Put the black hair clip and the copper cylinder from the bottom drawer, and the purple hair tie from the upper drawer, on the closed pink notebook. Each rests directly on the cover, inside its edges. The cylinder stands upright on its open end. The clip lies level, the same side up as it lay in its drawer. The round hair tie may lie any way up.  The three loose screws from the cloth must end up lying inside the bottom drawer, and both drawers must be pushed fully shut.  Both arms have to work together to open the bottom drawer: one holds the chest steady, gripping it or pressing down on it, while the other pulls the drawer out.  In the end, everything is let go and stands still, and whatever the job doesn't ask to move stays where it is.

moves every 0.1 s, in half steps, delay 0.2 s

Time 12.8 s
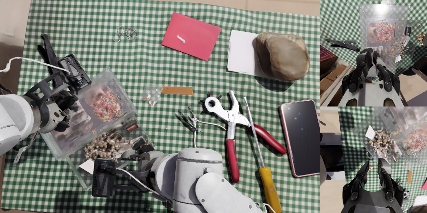C581 R485718259451587509500489599024e571676197 L458711287535590525559500419000e382649213

R498498520499474474500e510472620 L499508494
R500498520497474474500e537444657 L499508492
R513502529501472472500 L499506492
R514502531500472470500 L499508494
R509502525499474472500e489414626 L499508494
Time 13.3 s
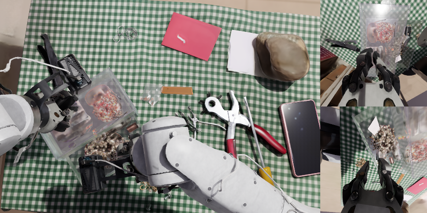C581 R485718262472596496475496597024e571668225 L458711287535590525559500419000e382649213

R509500529501474472500 L499506492
R511500527501474472500 L499506494
R504498518500484482500e473440558 L499508494
R506500517500486484500e469446546 L499508494
R508502517498480480500 L499506494
